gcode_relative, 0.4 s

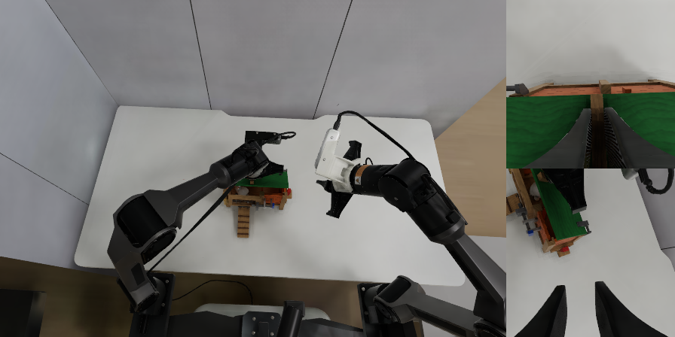R 243 -120 331, 38 37 -85, 91 -30 28, 20. L 328 45 169, 29 0 -96, -2 -100 0, 9. Camera -32 36 968, 42 1 -91, 4 -100 1

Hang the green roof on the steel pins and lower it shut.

T1 G91 G1 X0.0 Y0.0 Z0.0 A0.0 B0.0 C0.0 S19.8
T2 G91 G1 X-0.2 Y-5.5 Z-0.4 A0.0 B0.0 C0.0 S0.2
